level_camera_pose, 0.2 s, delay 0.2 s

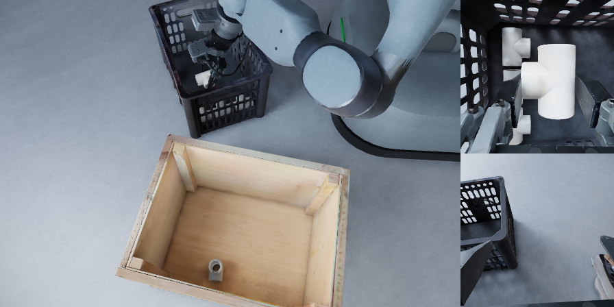R 70 464 1042, -80 57 -16, -21 -2 98, 101. L -83 713 615, -32 95 0, -36 -13 92, 46. Camera 862, -2 89 46, 100 2 0
R517616511420557484479498598101 L479678404468595500464487592046

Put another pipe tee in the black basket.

L479690404469595497465492593036
